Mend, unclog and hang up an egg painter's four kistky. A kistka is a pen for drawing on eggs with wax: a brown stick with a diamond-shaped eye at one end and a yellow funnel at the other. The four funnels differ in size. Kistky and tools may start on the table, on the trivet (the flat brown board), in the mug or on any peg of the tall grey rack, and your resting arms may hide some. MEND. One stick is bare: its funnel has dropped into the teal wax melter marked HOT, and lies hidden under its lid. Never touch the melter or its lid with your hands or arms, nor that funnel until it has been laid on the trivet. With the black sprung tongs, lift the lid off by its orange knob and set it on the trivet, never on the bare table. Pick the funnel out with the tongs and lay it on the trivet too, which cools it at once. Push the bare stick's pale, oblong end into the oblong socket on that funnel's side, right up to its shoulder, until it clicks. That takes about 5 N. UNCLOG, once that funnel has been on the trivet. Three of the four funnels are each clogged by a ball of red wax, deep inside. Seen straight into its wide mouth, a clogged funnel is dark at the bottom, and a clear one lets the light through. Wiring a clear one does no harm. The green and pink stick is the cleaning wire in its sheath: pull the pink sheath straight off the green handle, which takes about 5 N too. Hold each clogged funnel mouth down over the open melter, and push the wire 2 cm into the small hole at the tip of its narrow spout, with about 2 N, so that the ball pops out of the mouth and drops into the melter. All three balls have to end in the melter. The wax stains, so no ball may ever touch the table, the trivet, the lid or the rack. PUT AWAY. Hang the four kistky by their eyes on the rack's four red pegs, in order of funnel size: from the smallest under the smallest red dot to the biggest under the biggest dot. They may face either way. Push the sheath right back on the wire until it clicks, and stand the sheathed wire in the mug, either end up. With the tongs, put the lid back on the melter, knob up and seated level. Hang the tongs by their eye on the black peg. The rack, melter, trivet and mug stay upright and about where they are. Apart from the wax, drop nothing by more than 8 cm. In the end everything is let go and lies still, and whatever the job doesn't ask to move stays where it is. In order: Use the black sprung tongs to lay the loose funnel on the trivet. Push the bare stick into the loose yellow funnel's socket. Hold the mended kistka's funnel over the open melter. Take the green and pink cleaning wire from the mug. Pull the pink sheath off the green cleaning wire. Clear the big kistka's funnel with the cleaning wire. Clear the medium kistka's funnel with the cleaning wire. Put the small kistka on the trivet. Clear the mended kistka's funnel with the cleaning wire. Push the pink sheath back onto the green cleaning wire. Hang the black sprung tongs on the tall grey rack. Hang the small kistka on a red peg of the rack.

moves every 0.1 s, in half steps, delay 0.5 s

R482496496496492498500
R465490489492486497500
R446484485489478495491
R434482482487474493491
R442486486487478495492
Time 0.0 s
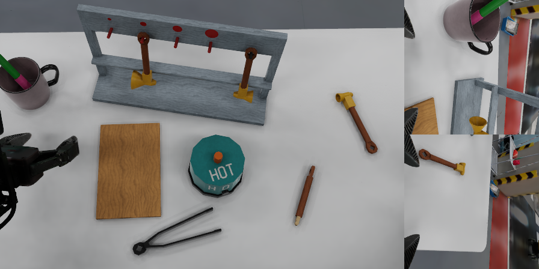C566 R632698341461550577592513537096e599648229 L432705343522564574597480488095e420658215

R442484484487478495490
R438484480485474493493
R444484485489476493495
R444484485489478495491
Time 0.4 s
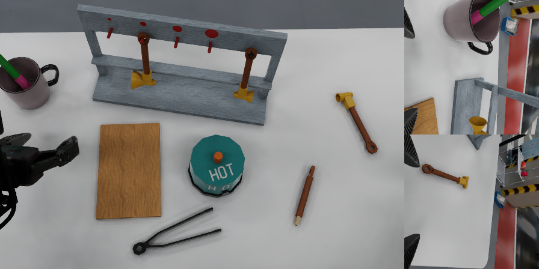C566 R622695339453556568587514548091e600648228 L432705343522564574597480488095e420658215

R436484480485476495493
R442484486489478495495
R443482488489476493492
R436482482485474493493
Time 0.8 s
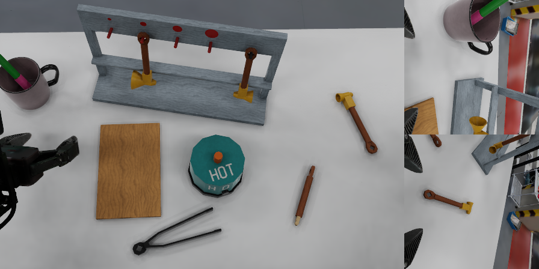C566 R609692335444564553577516561081e603646228 L432705343522564574597480488095e420658215

R443480488489476495494
R443482488489476495492
R438482482487476493493e526468522
R442482486489478495495e528466521
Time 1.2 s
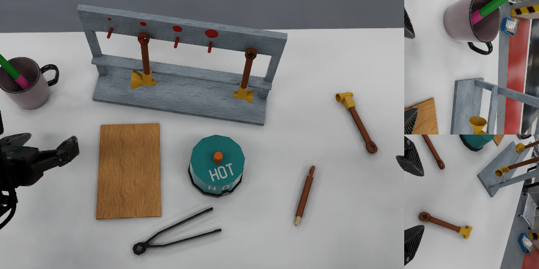C566 R597689331439570537567521571073e605644230 L432705343522564574597480488095e420658215

R446486481491478493495
R437488476489476491500
R438486478491476491500
R440488478493476491500e517468527
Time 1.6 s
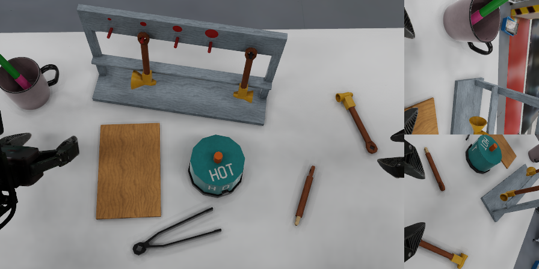C566 R585685328437575521555525580064e609640234 L432705343522564574597480488095e420658215

R437490472493476489500e519464526
R437490468493476487500
R433492468493476489500
R433492470495476490500
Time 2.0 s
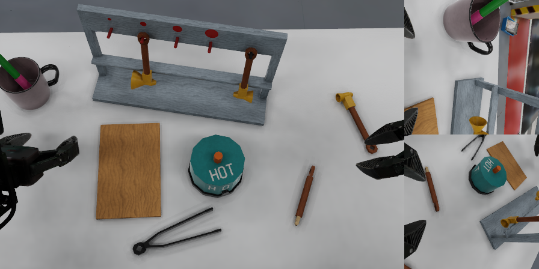C566 R573683323439579505544528585061e612634238 L432705343522564574597480488095e420658215

R431490471495474490500e500470542
R429490469493474489500e497464551
R437490470493476487500
R435490468495476488500
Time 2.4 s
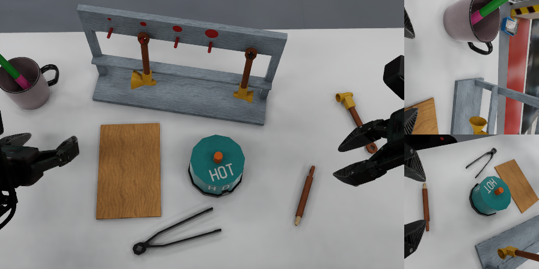C566 R560681317446583491532530590061e613630245 L432705343522564574597480488095e420658215

R431492469495476488500
R429494471495474488500e472470561
R433494472497476488500e470464561
R439502476503476486500
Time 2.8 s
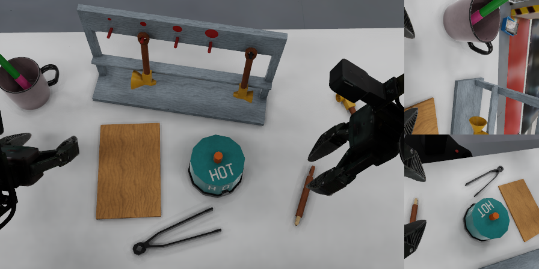C566 R547680310455586479519533593061e610626254 L432705343522564574597480488095e420658215

R433514476507476485500
R444516477505480487500
R446522479509480487500e460480542
R444532483517480484500e452480545
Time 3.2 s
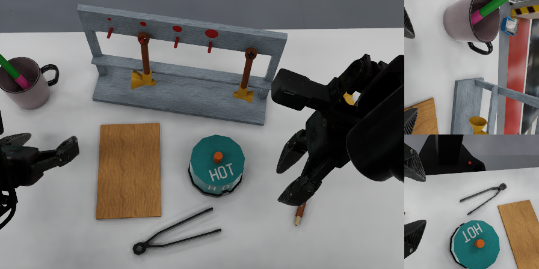C566 R536679305464588470508535593061e605623262 L432705343522564574597480488095e420658215

R454528484515482487500
R454530482515482487500
R448538485517482484500
R450532481513482487500
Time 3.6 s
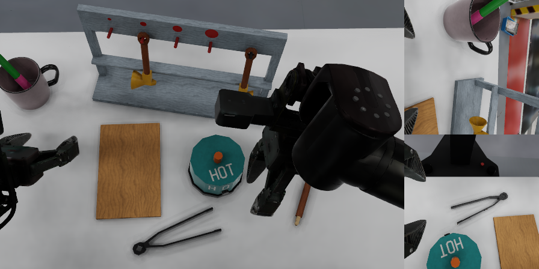C566 R523684301479594472497528596061e595620272 L432705343522564574597480488095e420658215

R452532485515482487500
R449538489519482484500
R454534484515482487500
R458530486513484487500
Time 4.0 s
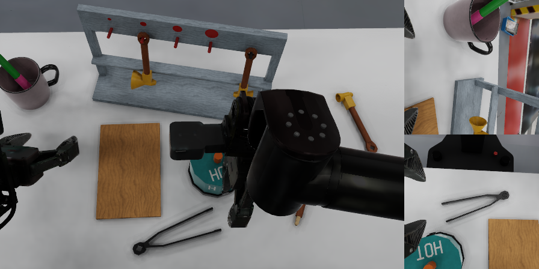C566 R514689298490597480489519597061e586619278 L432705343522564574597480488095e420658215

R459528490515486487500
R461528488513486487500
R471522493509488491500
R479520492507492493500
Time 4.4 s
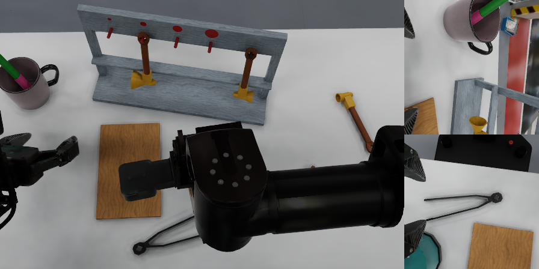C566 R504697295503600491477510597061e570620283 L432705343522564574597480488095e420658215

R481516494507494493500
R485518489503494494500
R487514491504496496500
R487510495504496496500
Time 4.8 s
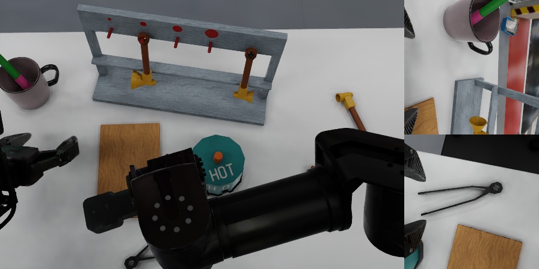C566 R497701294510599500469503595061e559622283 L432705343522564574597480488095e420658215

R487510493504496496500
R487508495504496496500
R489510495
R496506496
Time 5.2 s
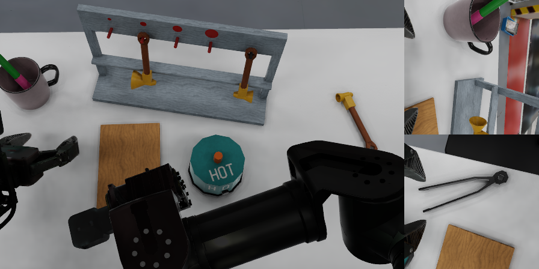C566 R494704293514599504466501594061e553624282 L432705343522564574597480488095e420658215

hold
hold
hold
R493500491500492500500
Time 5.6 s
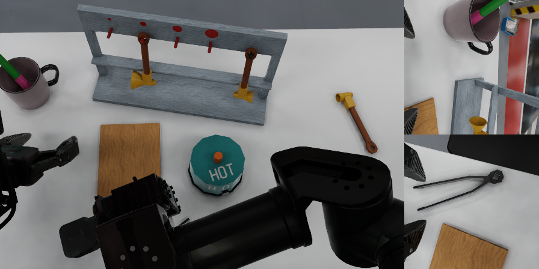C566 R492705292516599506464500593061e550625281 L432705343522564574597480488095e420658215

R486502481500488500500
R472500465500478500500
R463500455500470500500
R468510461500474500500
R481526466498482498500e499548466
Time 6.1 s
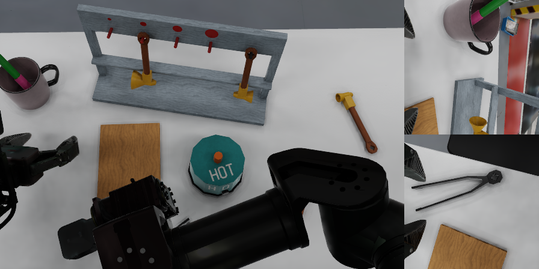C566 R491706292516599506463500593061e549625281 L432705343522564574597480488095e420658215

R496542482498492498500
R503550494
R508542501
R508532499
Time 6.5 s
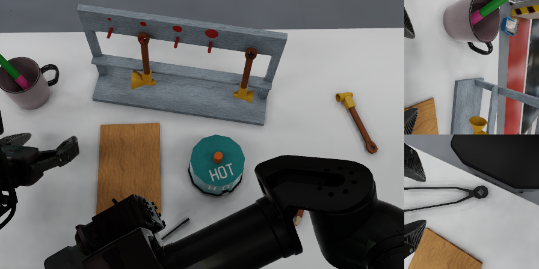C566 R485706285515598510447499585061e547628279 L432705343522564574597480488095e420658215

R506518501
R504512502
R502506502500500500460
R502502500500500500460e499494506
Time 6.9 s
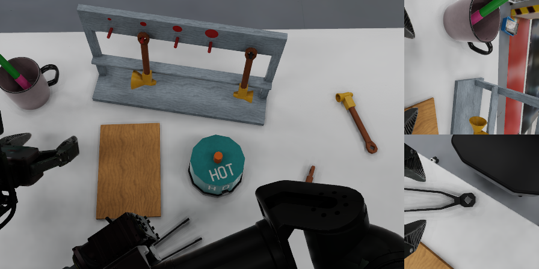C566 R485714283515598510444500583061e548635274 L432705343522564574597480488095e420658215

R502500500498500500460e499492506
R504502500498500498466
R504504498500500498476
R506504497500500498483
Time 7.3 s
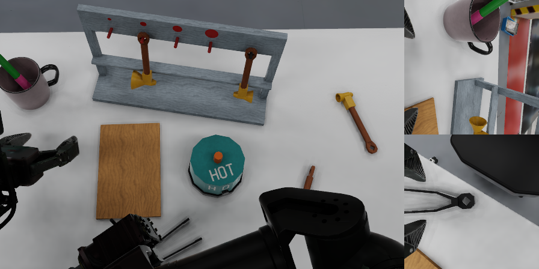C566 R485717283515598510444500583044e548636273 L432705343522564574597480488095e420658215

R506506497500500498483
R506506497498500498483
R506490497
R506474497
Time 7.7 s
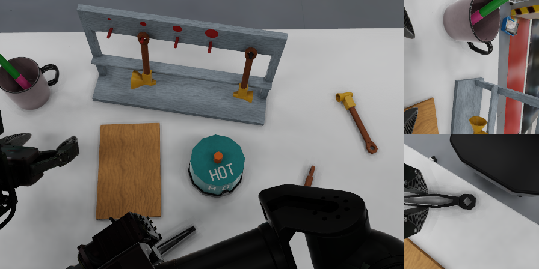C566 R484716284514599510444500583019e548636273 L432705343522564574597480488095e420658215

R505448506500502504490
R505432514501502510490
R515432527496506520490
R524436536493510531490
R530440541492514537490e620496494
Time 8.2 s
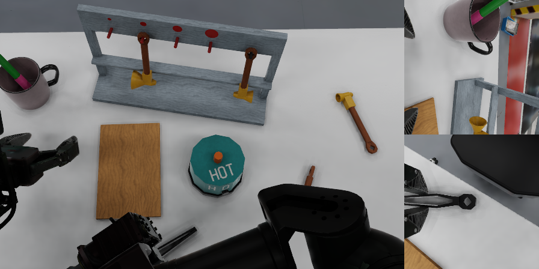C566 R486713283515599508444502583019e550634275 L432705343522564574597480488095e420658215

R530442535492514537490e616500479
R530440539492514537490
R530442537490514537490
R532446539490516537490
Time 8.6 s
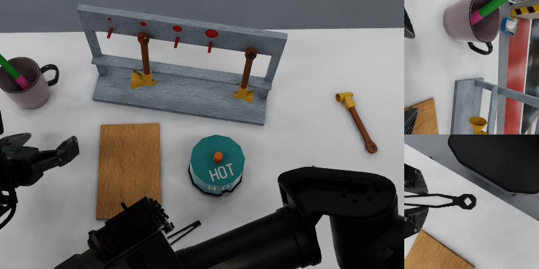C566 R488702287503600506447497585019e560631276 L432705343522564574597480488095e420658215

R530450539492516537490
R530456537490516537490
R530460537490514537490
R532464539490516537490
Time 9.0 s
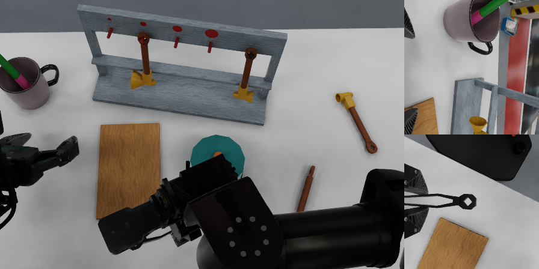C566 R495690295475597499458490590019e584633269 L432705343522564574597480488095e420658215

R532466541489516535490
R532466541489516535490
R532466541489516535490
R532470541487516535490
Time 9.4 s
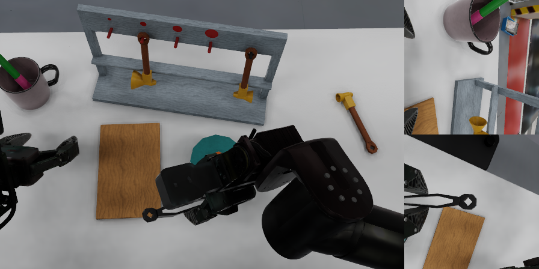C566 R500682302450587495469487594019e597637257 L432705343522564574597480488095e420658215

R530470541489516535490
R530474541492516537490
R528476539492514537490
R528480541490516537514
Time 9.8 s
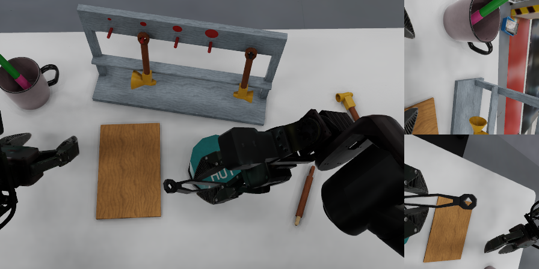C566 R505676308432573495479488597019e603639248 L432705343522564574597480488095e420658215

R524478540492514537500
R514486525494510523496
R512488521496508518500
R510480523496508522500
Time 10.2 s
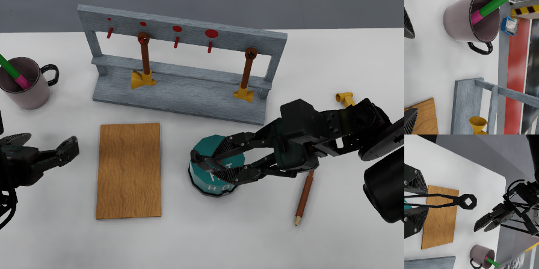C566 R511671316414551498493492599019e604642240 L432705343522564574597480488095e420658215

R514486525494508523504
R510486519498506516506
R508486515497506514510
R505484514497504514506
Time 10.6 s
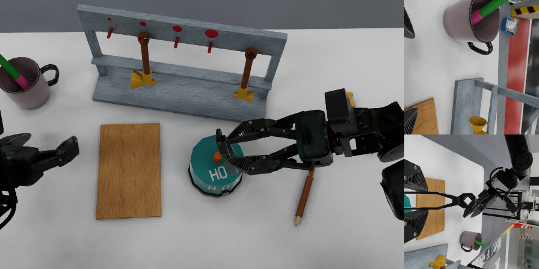C566 R515669320407537501499494600022e601644238 L432705343522564574597480488095e420658215

R506488516497504512500
R506486518499506512500
R506484516499506512500
R503488510499502508500
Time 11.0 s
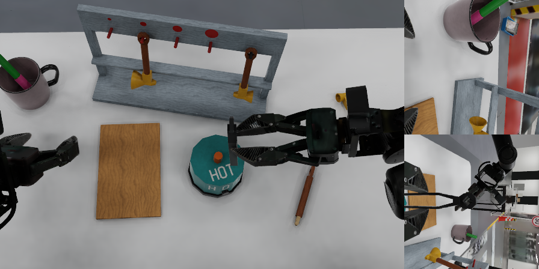C566 R517667324404527505504497600027e599646237 L432705343522564574597480488095e420658215

R498490504
R497488506
R496488504
R496488504
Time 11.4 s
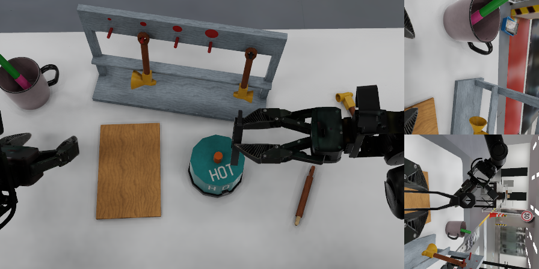C566 R519666326402520507507500600031e598647237 L432705343522564574597480488095e420658215

R496490502
R496492502
R498496502
hold
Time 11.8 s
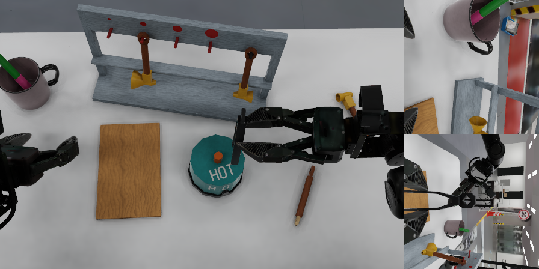C566 R519666326402519507507500600031e597648237 L432705343522564574597480488095e420658215

hold
hold
hold
R490506501
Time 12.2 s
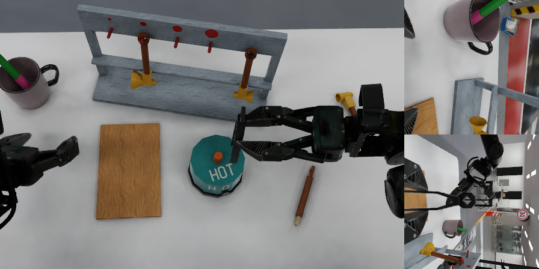C566 R519665327402518507507500600031e597648237 L432705343522564574597480488095e420658215

R482512502
R470522503500500502500
R464530503
R474532501
R490530501
R500526502
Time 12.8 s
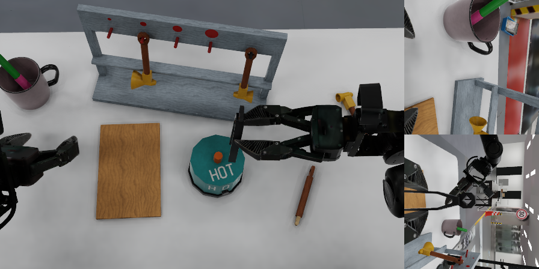C566 R517666327402518507507500600031e596648238 L432705343522564574597480488095e420658215

R500524500
R500514498500500500482
R500506498500500500482
R500502498500500500485
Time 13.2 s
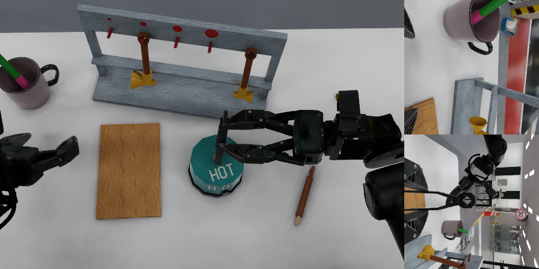C566 R512672328402517507507500600031e592650239 L432705343522564574597480488095e420658215

R500504498500500500489
R500504498500500500489
R502502500498500500489
R502498500
